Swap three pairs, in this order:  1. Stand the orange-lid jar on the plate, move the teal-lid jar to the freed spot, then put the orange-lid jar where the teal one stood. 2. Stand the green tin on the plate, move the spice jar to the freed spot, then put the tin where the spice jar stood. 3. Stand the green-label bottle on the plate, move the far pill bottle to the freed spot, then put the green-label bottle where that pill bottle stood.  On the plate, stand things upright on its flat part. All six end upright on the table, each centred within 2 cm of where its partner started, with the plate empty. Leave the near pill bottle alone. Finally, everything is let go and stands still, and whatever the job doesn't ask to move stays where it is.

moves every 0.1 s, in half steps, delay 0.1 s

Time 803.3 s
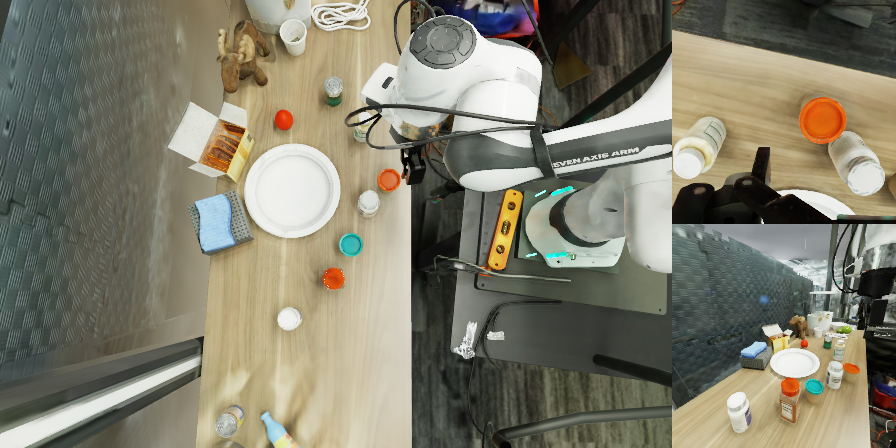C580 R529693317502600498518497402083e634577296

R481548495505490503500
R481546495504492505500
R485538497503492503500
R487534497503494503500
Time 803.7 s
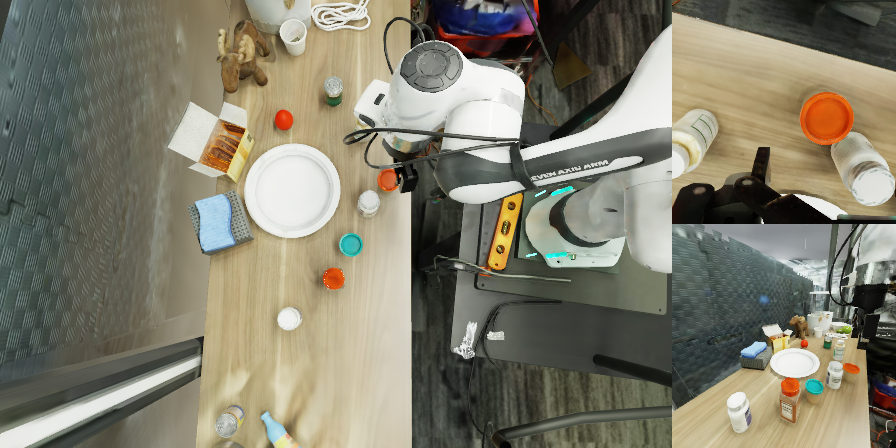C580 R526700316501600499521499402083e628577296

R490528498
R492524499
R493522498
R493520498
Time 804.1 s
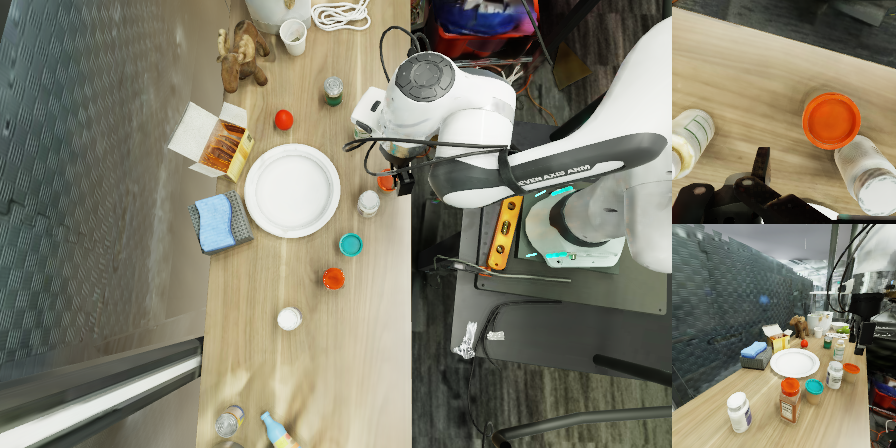C580 R526705316501600499522499402083e625577296

R493520498
R493520498
R493514498
R495510497
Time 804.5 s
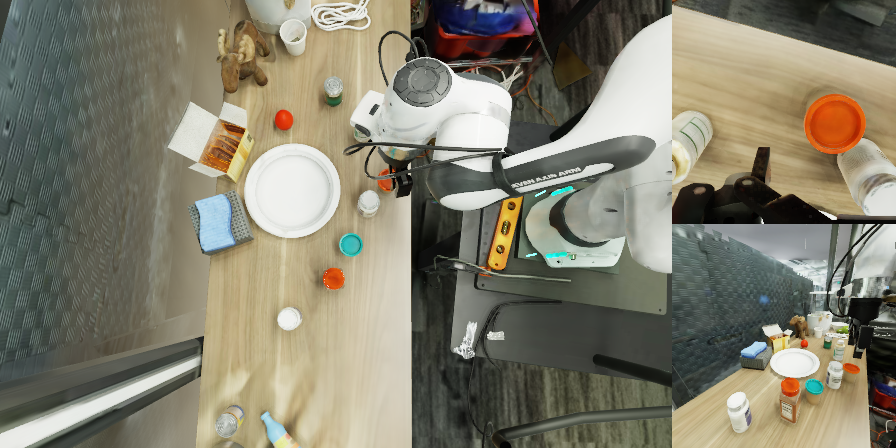C580 R525707316501600500522499402083e623577297

R495504497
R495502497
R495500497
R495500497
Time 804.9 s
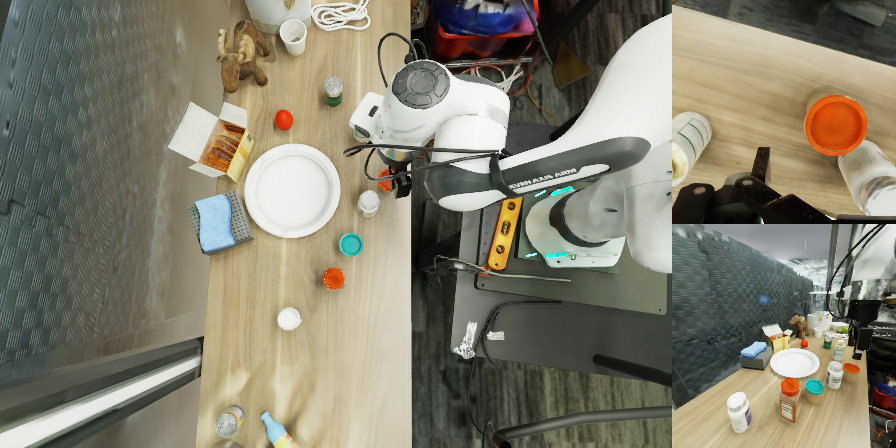C580 R525708316501600500522499402083e622577297

R497500497
hold
hold
hold
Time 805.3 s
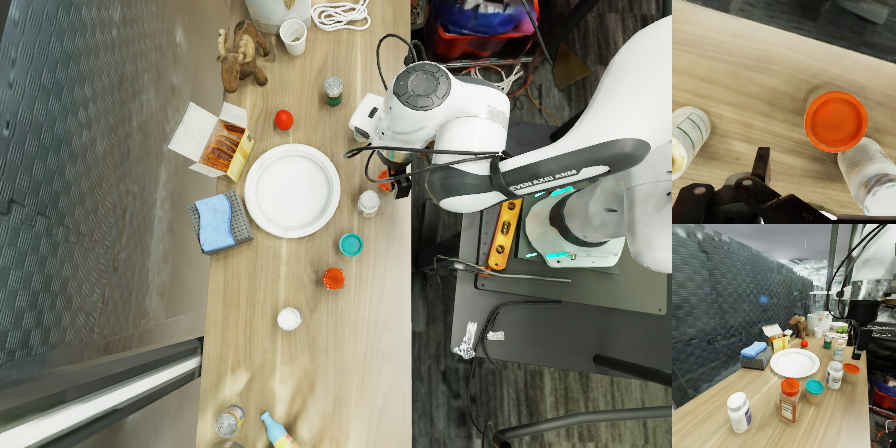C580 R525708316500600500523500403083e622577297

hold
hold
R505518496500496500500
R508540491500492500500
R511558488500488500500
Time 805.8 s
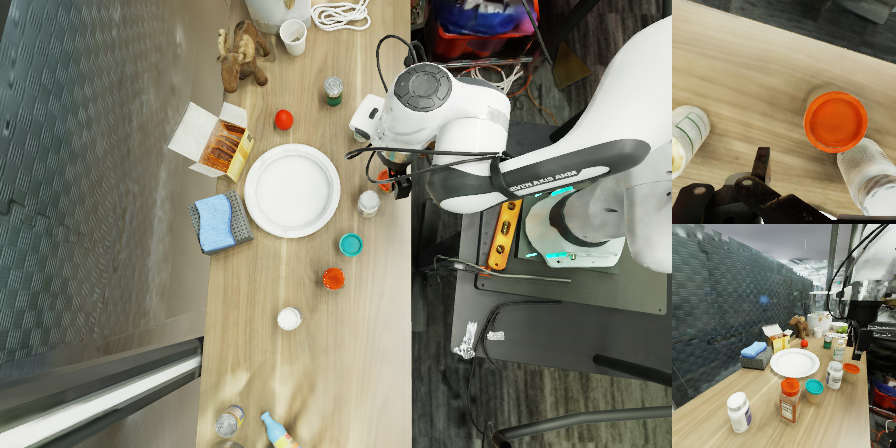C580 R525709315499600500525500403083e621577297

R508572488500488497500
R505576491500490497500
R499574496499492498500
R496556498
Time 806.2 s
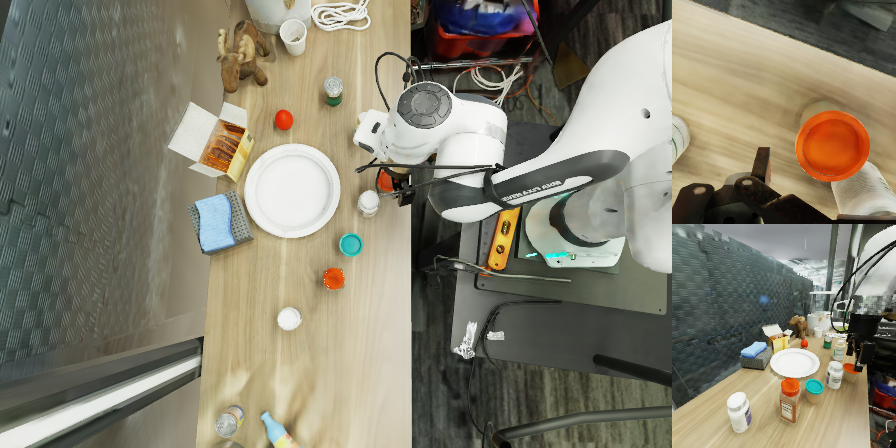C580 R527718314499600501530501405083e616578297

R494534499
R494516499
R494504499
R493500498
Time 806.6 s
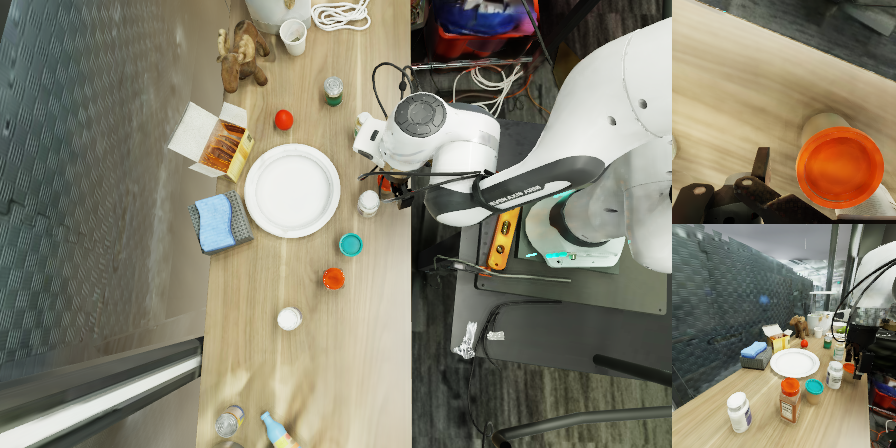C580 R527724314500600501532501405083e611579297

R493500498
R494500499
R494500499500500500460
R496502501500500500460
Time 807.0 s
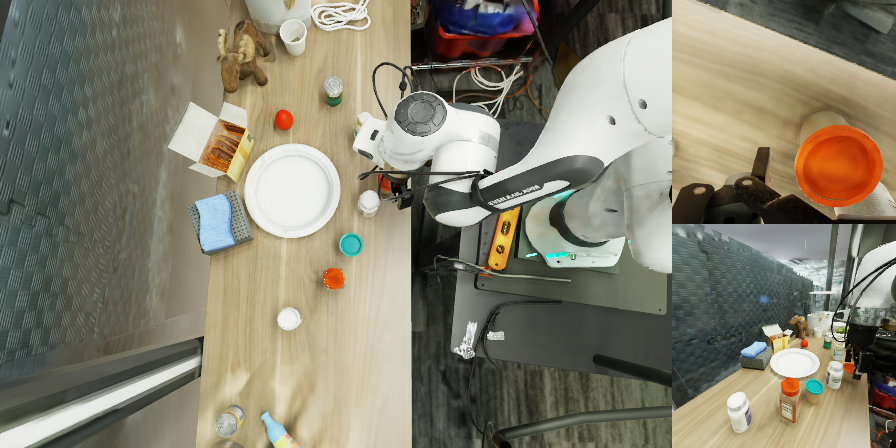C580 R527724314500600500532500405081e611579297

R496502501500500500460
R497502503502500499460
R498502501502500499460
R498502501502500499460
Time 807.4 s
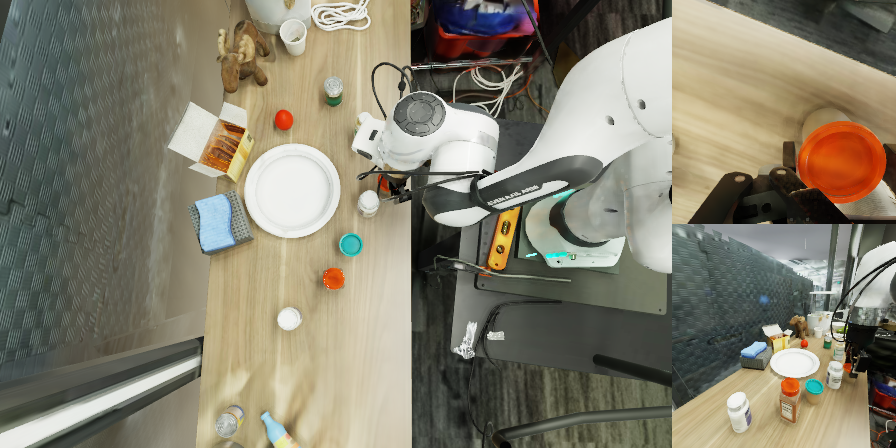C580 R526724313499600500532500405053e610579297

R501490502500500497460
R504478502500500497460
R504456502500500497460
R506436501
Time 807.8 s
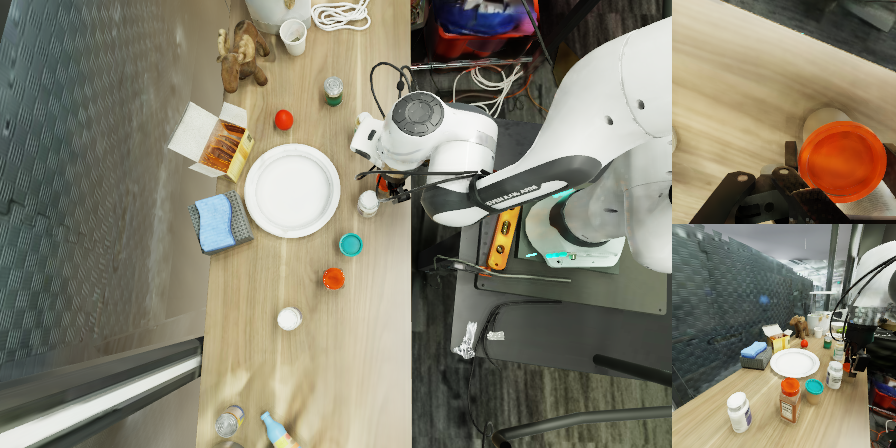C580 R525723314499600500532500405052e610579297

R508440501
R511450501
R516464500
R518476501
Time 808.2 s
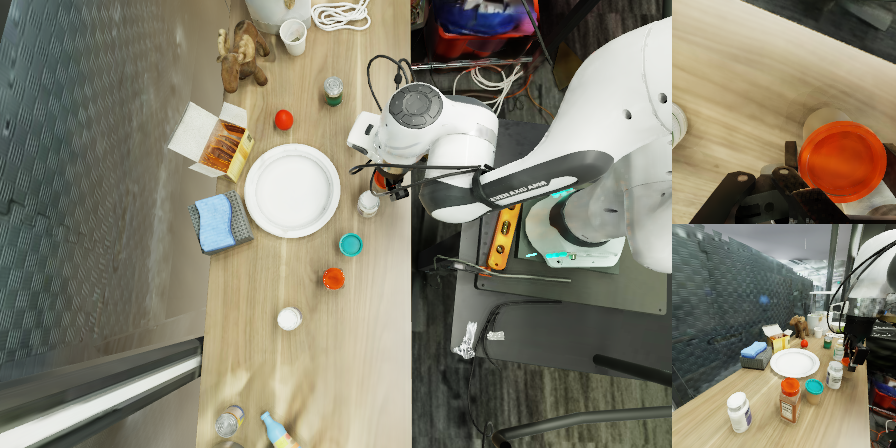C580 R524718314500600499532500405052e614578297

R514484501
R513490503
R510496502
R508502501
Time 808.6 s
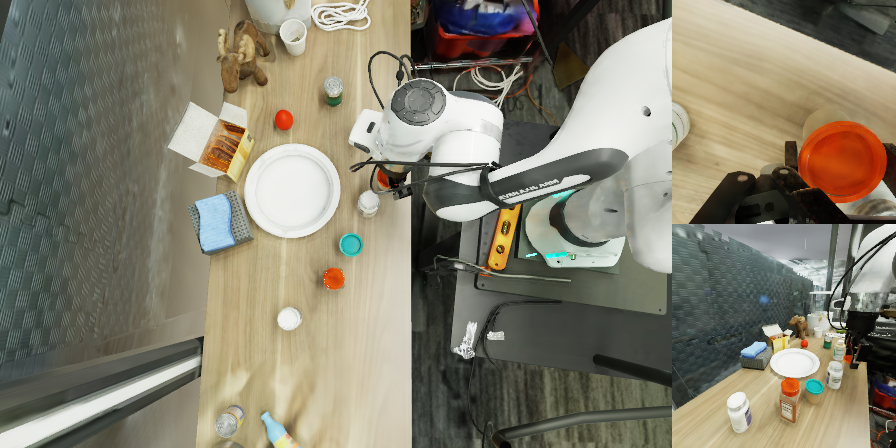C580 R525715313500600500533500406052e617578297

R506504501
hold
hold
R497500503
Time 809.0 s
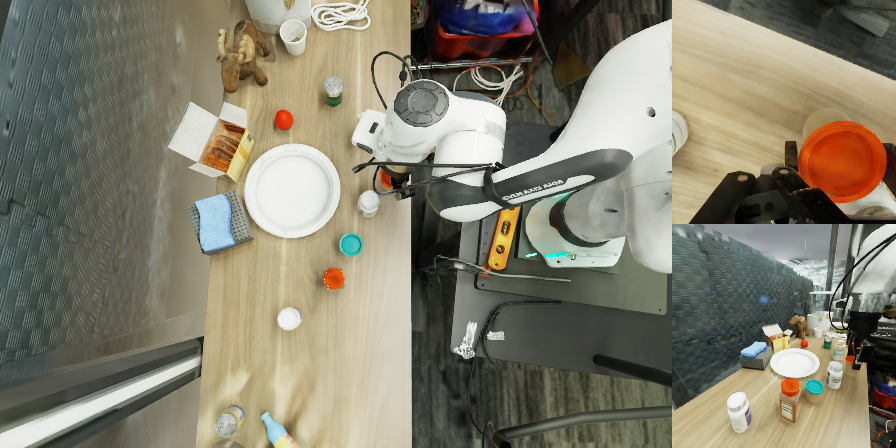C580 R527715313501600500532500405052e618578297

R496500501
R496500501
R496500501
R496500501
R496500501
R496500501
R496478501
R496456501
R497420503
R500392500
R480382498
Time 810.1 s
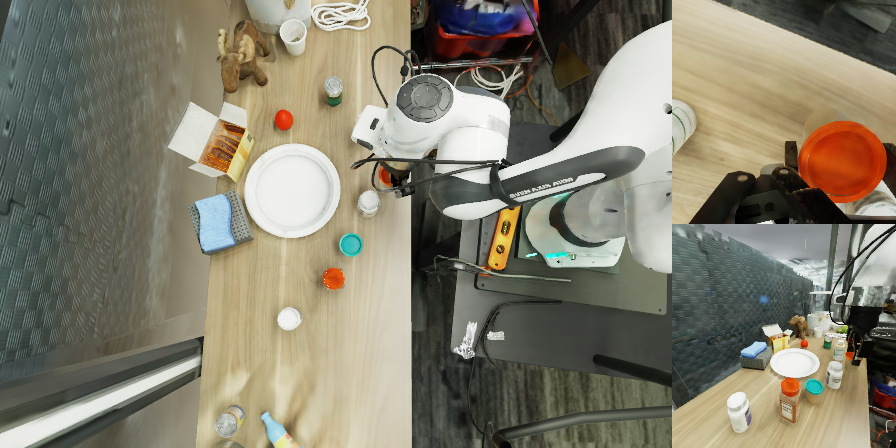C580 R526710314499600500532500405052e622577297

R459386494
R437424492
R420462487
R412500484499500493490
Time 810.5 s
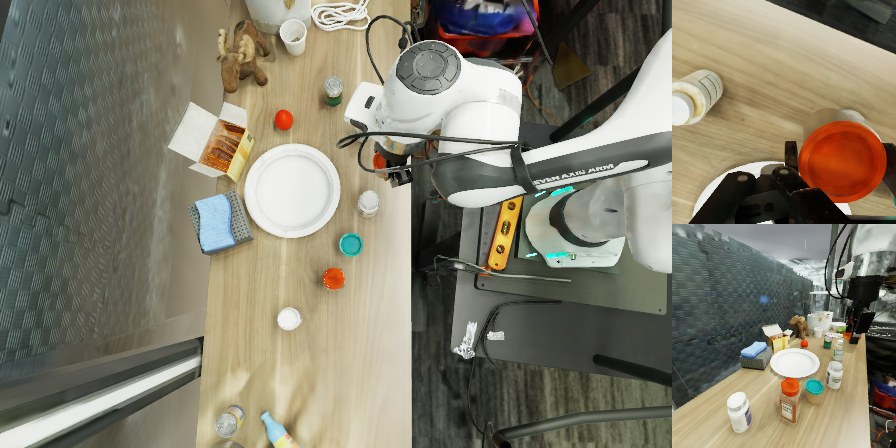C580 R520694315497600501532502405052e628577296

R405526482498500491490
R401542480497500490490
R398550479495500491490
R396552479495500494490
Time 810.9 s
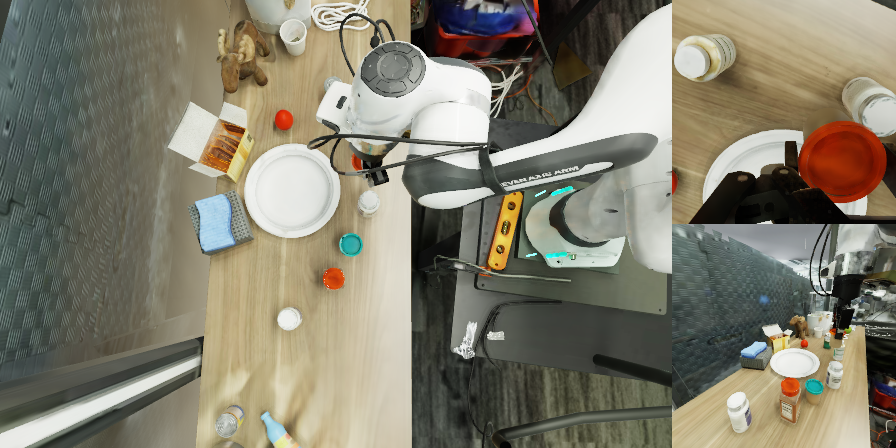C580 R510694314497600502532503405052e618578296

R393554476495500494490
R393556476495500497490
R392558474495500497490
R392562474493500498490
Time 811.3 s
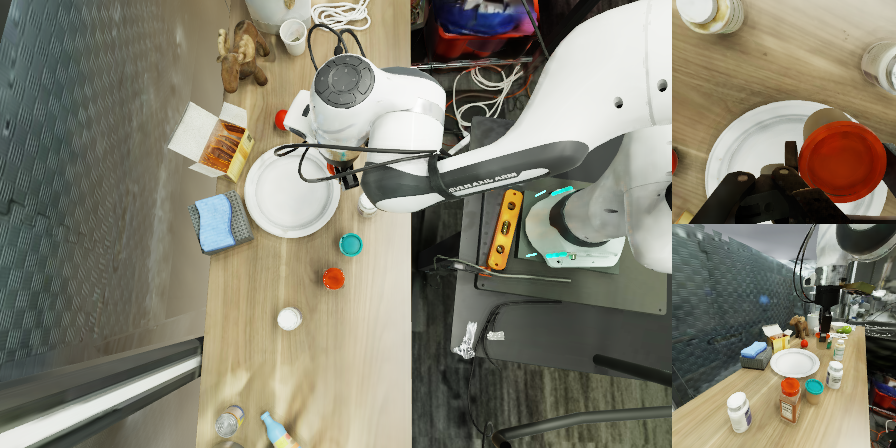C580 R498699314499600503532503405052e605581297

R393564476493502498490
R396568476493502498490
R397572475493500498490
R407576475495500497490
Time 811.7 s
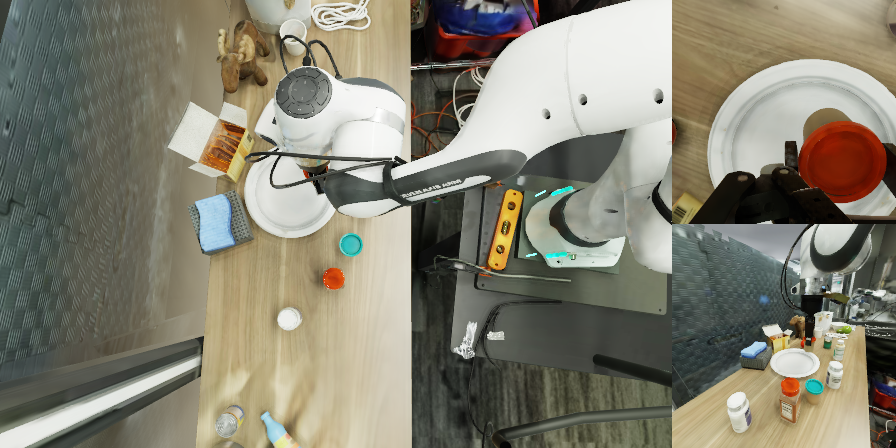C580 R486705313499600503532503405052e592585297

R419576473493500498490
R431570476494500499490
R448554478494502499490
R461550477494502499490
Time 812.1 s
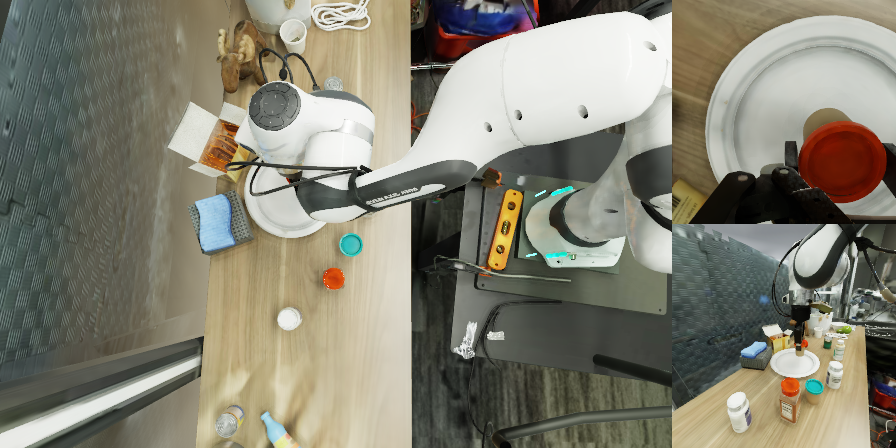C580 R477713313500600503532503405052e582591297

R471546477494502499490
R475546476494500499490
R480546475493500498490
R481544477493500498490
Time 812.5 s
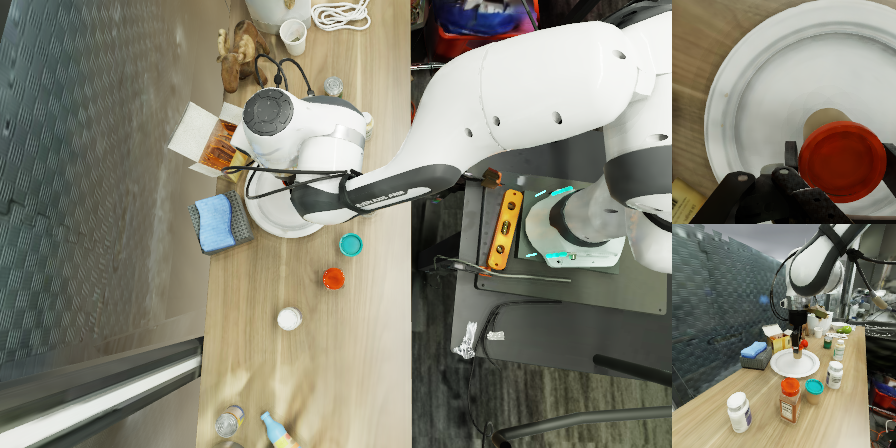C580 R475717313500600503532503405052e579594297

R481544477494500499490
R480542478494500499490
R481540477494500499490
R482534478494500499490
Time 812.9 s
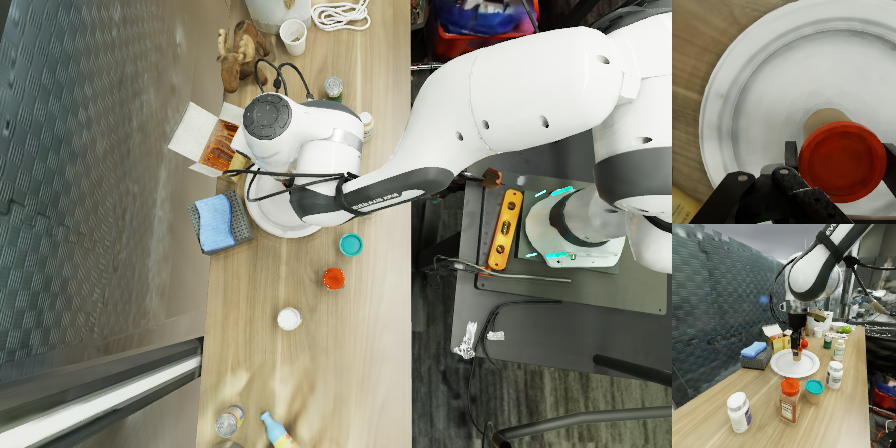C580 R474719313500600503532503405052e577595297

R484530477494500499490
R484526477494500499490
R485524479494500499490
R485524479494500499490
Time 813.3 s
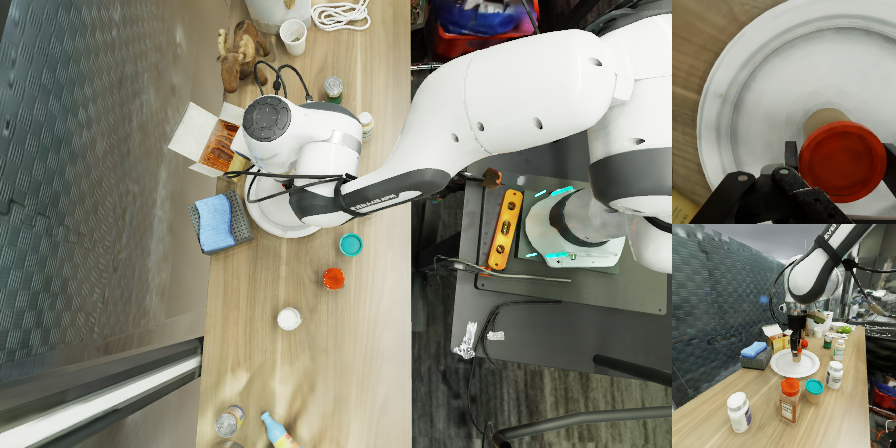C580 R474721313500600503532503405052e576595297

R488522482
R490518488494500499532
R495510494497500500532
R497502500497498500532
